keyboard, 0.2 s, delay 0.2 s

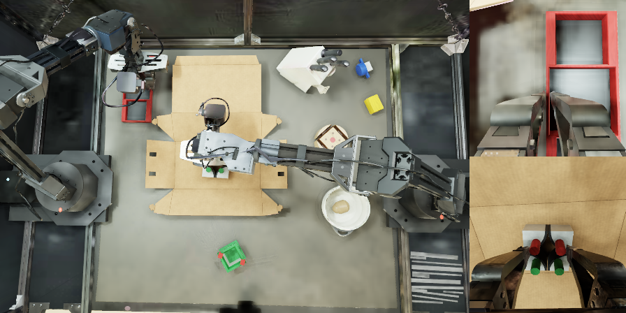R -76 809 78, 0 100 0, 100 0 -5, 47. L -269 841 289, -1 92 -38, -100 0 2, 4. Camera 860, -3 99 10, 100 3 0

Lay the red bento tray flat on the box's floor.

R> a1 r23 j1 x16 L> r18 w2 x4
